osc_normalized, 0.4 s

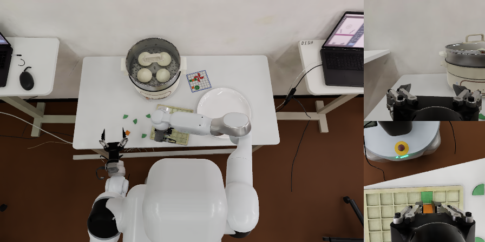R 395 75 20, 0 0 -100, 19 98 0, 21. L 380 319 194, 97 15 -18, 14 -99 -8, 90. Camera 49 -21 1396, 30 0 -95, 2 -100 1

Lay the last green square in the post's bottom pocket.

[-0.060, 0.010, -0.015, 0.002, 0.001, 0.004, 0.84, 0.000, 0.000, 0.000, 0.000, 0.000, 0.000, -1.00]
